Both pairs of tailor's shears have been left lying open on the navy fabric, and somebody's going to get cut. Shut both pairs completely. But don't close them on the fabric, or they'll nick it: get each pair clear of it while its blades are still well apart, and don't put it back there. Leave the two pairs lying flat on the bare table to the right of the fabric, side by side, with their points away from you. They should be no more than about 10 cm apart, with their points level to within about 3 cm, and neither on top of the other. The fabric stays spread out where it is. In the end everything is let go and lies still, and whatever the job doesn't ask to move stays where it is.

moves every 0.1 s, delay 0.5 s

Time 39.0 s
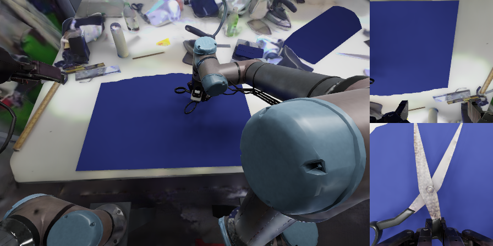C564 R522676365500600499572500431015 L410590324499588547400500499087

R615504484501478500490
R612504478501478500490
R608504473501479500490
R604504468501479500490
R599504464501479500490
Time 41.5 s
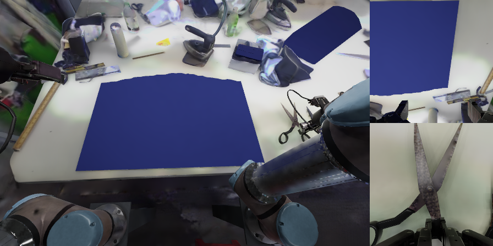C564 R643682323500600499599500517015 L410590324499588547400500499087

hold
hold
hold
hold
hold
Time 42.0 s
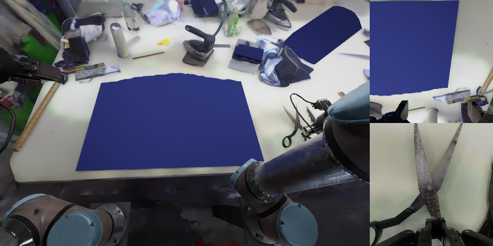C564 R646682321500600500598500519015 L410590324499588547400500499087

R500507500
R500513500
R500516500
R500518500
R500518499
R500515499
R499513499
R499510500499500500514
R499507500499500500514
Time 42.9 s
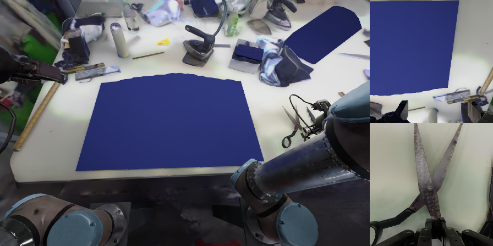C564 R646684321500600501598500519015 L410590324499588547400500499087

R499505500499500500513
R499503500499500500513
R499502499500500500506
hold
R500494499
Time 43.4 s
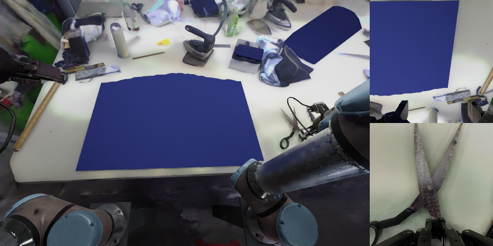C564 R646688321500600501598500519015 L410590324499588547400500499087

R500486500
R497486504500505500540
R494486508500509500540
R491490511500513500540
R491493511500512500540
